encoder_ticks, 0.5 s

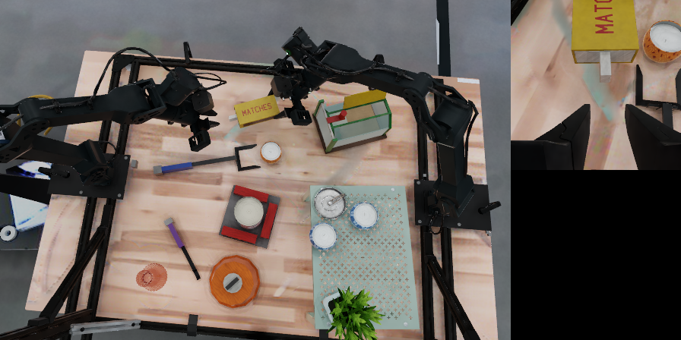R joints -35 124 96 -37 -30 -48, 214 4 104, -21 57 -79, -94 -35 0, 58. L joints 32 74 39 -15 9 9, 154 160 120, 20 -61 -77, -94 -34 2, 24. Camera -200 25 1005, 25 2 -97, 9 -100 1
1655,3462,3142,1625,1707,1502,58,2408,2886,2493,1877,2149,2147,24

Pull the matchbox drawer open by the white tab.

1655,3462,3142,1625,1707,1502,46,2389,2978,2525,1945,2134,2132,24
